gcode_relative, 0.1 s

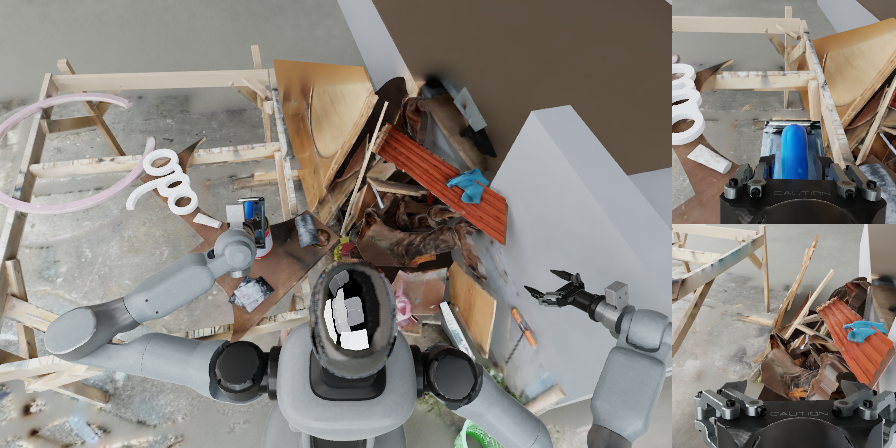R 298 -564 156, 72 39 -58, 48 -88 0, 101. L 488 271 187, 76 8 -64, 10 -99 0, 43. Camera -187 41 1190, 54 -3 -84, -1 -100 2

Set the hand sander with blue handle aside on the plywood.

T2 G91 G1 X-0.1 Y0.5 Z-1.4 A0.0 B0.3 C-0.1 S12.0
